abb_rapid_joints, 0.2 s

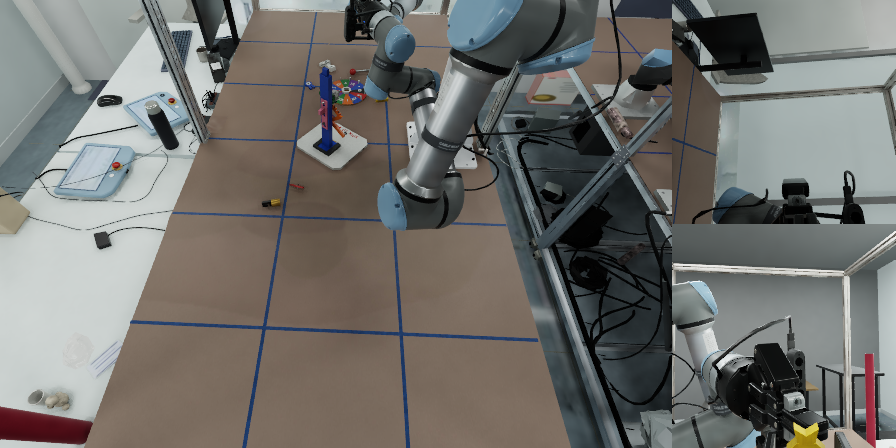R joints 36 -72 117 3 103 26, 348 -82 522, 18 98 7, 98 -18 -2, 44. L joints -25 -124 -119 -156 -88 -103, 358 -47 528, 35 -94 -6, -3 -7 100, 5. Camera 383 1114 1006, 2 -57 -82, -100 -4 0
T_ROB_R: MoveAbsJ [35.8,-71.6,117.4,3.4,103.5,26.2], vmax, fine, tool0;
T_ROB_R: g_MoveTo 44.4;
T_ROB_L: MoveAbsJ [-25.1,-124.4,-118.8,-156.2,-87.6,-103.2], vmax, fine, tool0;
T_ROB_L: g_MoveTo 5.1;

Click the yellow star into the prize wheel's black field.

T_ROB_R: MoveAbsJ [35.7,-71.4,117.3,3.3,103.4,26.2], vmax, fine, tool0;
T_ROB_R: g_MoveTo 4.0;
T_ROB_L: g_MoveTo 0.3;
